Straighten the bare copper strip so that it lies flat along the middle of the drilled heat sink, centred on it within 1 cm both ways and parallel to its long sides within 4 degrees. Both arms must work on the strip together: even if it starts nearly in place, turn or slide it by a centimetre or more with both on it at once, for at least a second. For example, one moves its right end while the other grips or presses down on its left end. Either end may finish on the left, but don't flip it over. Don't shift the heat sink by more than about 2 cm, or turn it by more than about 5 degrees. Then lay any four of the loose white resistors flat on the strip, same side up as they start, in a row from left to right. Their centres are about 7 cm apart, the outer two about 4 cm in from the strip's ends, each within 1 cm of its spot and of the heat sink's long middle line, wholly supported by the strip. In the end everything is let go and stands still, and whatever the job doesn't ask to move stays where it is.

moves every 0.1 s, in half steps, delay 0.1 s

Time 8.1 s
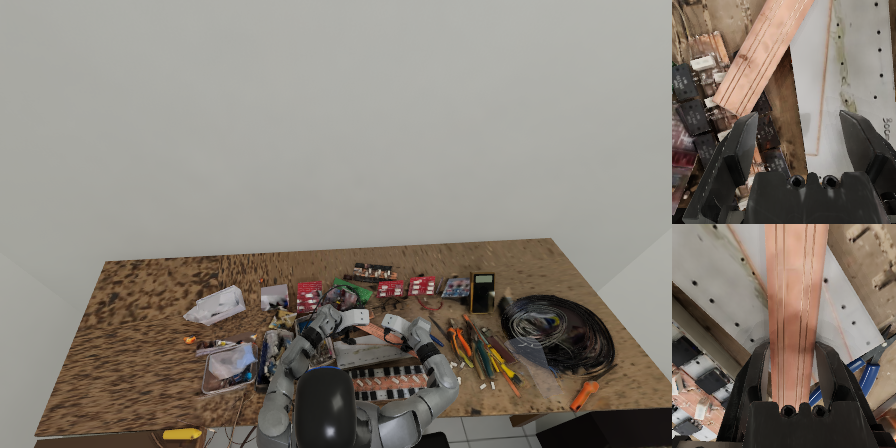C548 R552777356487599509550498586037e562721310 L509770364550587502505500400065e463723326

R503518489
R503518489
R503518489
R503518489
R503518489
R502518487
R502518487
R503516489
R505518488
R505518488
R502506493
R500494500
R500494500497496497500
R498498501497492499500
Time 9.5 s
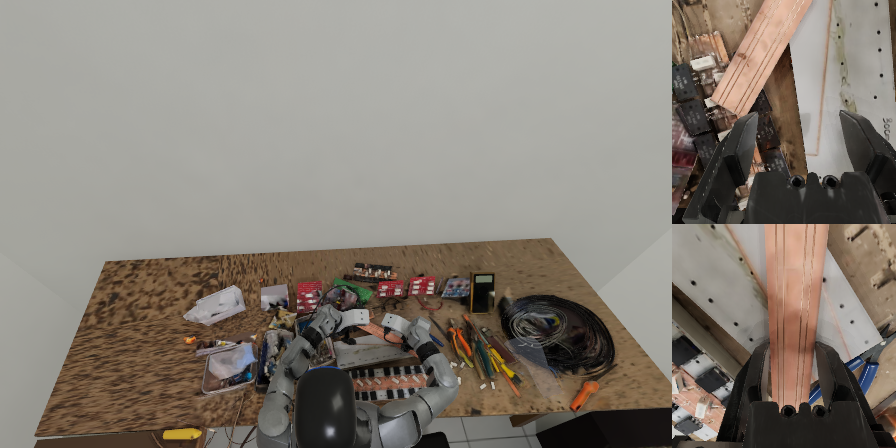C548 R552776357488599508550499587037e562721311 L509770364550587502505500400065e463723326

R497502499497482499500
R496502499499476498500
R491504499499468498500
R492504500499466496500
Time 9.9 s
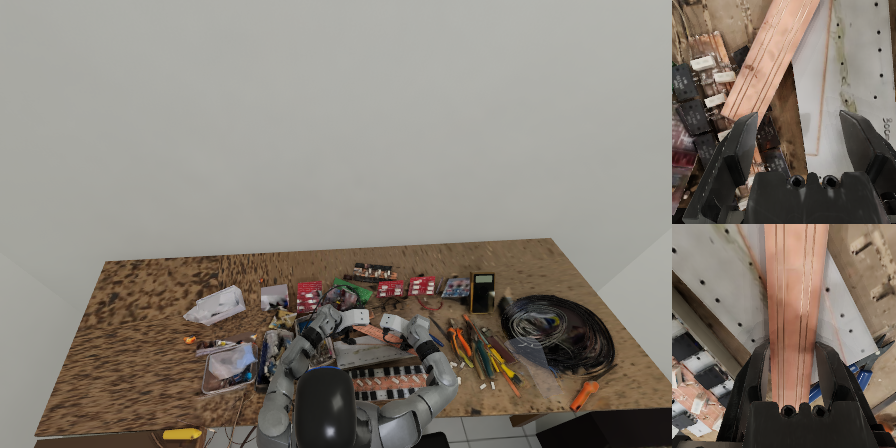C548 R550776357486599507538499593037e561720312 L509770364550587502505500400065e463723326

R496504499499476496500
R496504499499476496500
R491504499497474499500
R491504499497476499500
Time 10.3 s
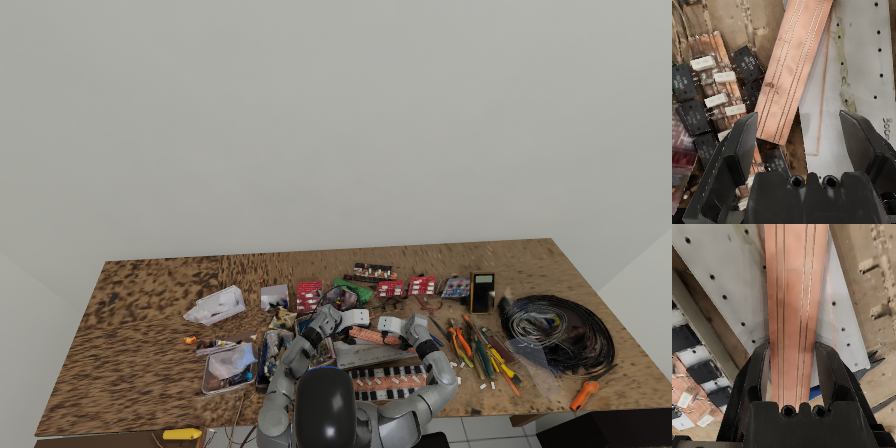C548 R549776358486599505524499597037e561720312 L509770364550587502505500400065e463723326

R493504498497482499500
R497506497499490498500
R499508498
R499508498
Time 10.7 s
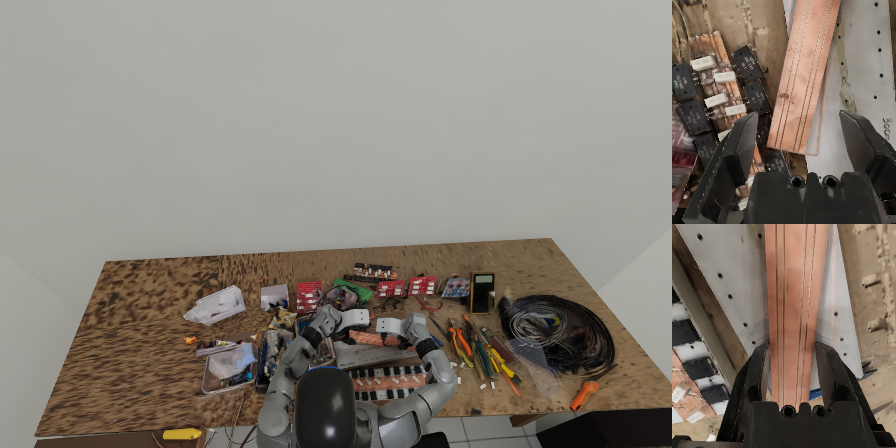C548 R548776358486599504519499598037e561720313 L509770364550587502505500400065e463723326

R501508496
R503508495
R503506495
R503506495
R501506496
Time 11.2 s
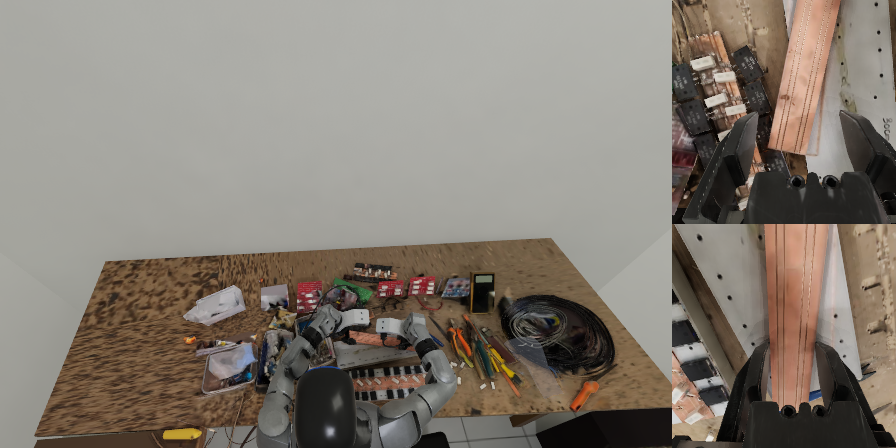C548 R548777358486599504518498598037e561720313 L509770364550587502505500400065e463723326

R501504496
hold
hold
hold
